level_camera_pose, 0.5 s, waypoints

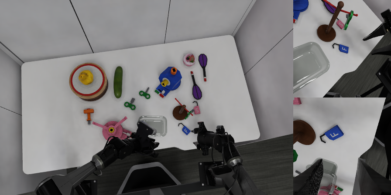R 223 1144 132, -31 93 21, 15 26 -95, 45. L 34 1067 97, 62 77 16, 66 -40 -63, 18. Camera 1257, 0 96 27, 100 0 0
R556786283469593521515526405045 L509767274562577516566460437018

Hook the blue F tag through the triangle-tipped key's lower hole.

R554799290466593513436488424044 L506767271560579511566458438018
